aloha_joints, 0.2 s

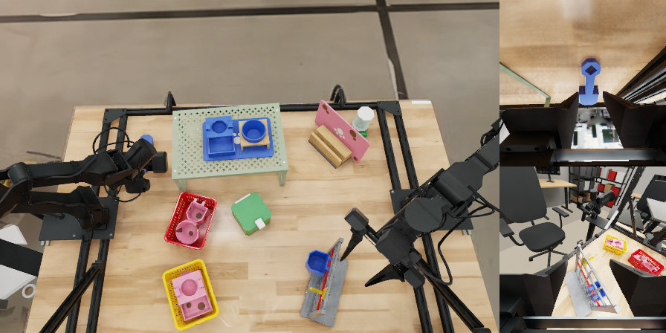R joints 37 55 52 -28 -2 -9, -195 -204 268, -53 67 -51, 73 67 12, 64. L joints 35 62 16 -18 -32 134, 196 347 42, 65 0 -76, 0 100 0, 36. Camera -308 7 1020, 43 0 -90, -2 -100 -2
[0.619, 1.078, 0.283, -0.309, -0.554, 2.335, 0.45, 0.640, 0.956, 0.905, -0.488, -0.035, -0.154, 0.81]

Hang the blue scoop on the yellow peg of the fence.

[0.668, 1.144, 0.269, -0.200, -0.531, 2.387, 0.45, 0.640, 0.956, 0.905, -0.488, -0.035, -0.154, 0.82]
